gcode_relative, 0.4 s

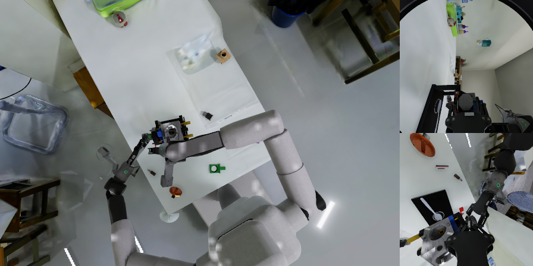R 456 147 195, 29 38 -88, 46 75 48, 0. L 524 156 153, 41 -91 0, -1 0 100, 57. Camera 352 -34 1318, 5 -2 -100, -55 -84 -1

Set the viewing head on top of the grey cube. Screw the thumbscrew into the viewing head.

T1 G91 G1 X-4.0 Y-25.1 Z37.6 A-4.4 B-4.4 C2.0 S0.0
T2 G91 G1 X0.7 Y0.7 Z0.4 A0.0 B0.0 C0.0 S56.9
